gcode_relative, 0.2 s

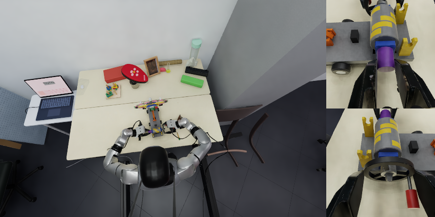R 266 -55 54, -9 85 -51, 99 12 3, 57. L 253 60 55, 10 -83 -55, -99 -12 -1, 19. Camera 45 -41 994, 38 -2 -93, -9 -100 -2

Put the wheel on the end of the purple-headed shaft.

T1 G91 G1 X0.0 Y3.9 Z0.1 A0.0 B0.0 C0.0 S16.0
T2 G91 G1 X0.0 Y0.0 Z0.0 A0.0 B0.0 C0.0 S0.0
